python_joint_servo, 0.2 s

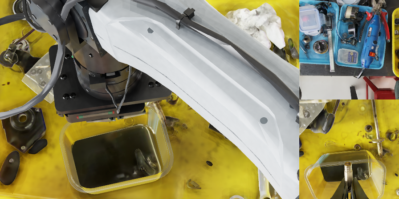R joints 46 131 117 -78 -2 35, 301 8 79, -4 0 -100, 20 -98 -1, 7. L joints 12 78 99 -85 7 12, 276 351 304, 46 -2 -89, -2 -100 1, 98. Camera 55 -42 764, 35 2 -94, 4 -100 -1
right.servo_j([0.800, 2.282, 2.050, -1.367, -0.027, 0.603])
right.gripper.move(0.007)
left.servo_j([0.216, 1.360, 1.731, -1.479, 0.113, 0.206])
left.gripper.move(0.098)

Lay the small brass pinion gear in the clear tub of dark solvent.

right.servo_j([0.834, 2.241, 1.975, -1.328, -0.008, 0.603])
right.gripper.move(0.000)
